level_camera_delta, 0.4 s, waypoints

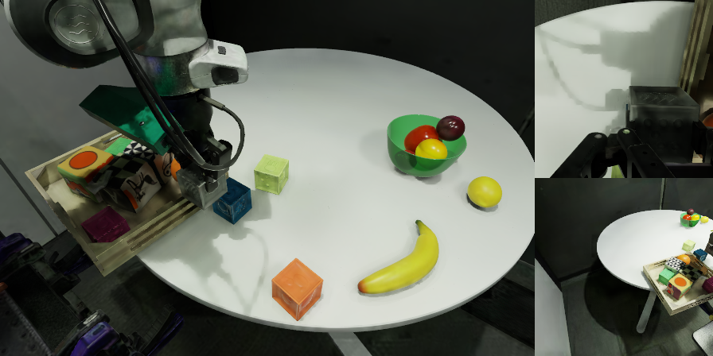R -116 361 385, 0 100 0, -79 0 61, 49. Camera 492, -2 69 73, 100 3 0

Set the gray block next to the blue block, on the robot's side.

R493557491500501500460
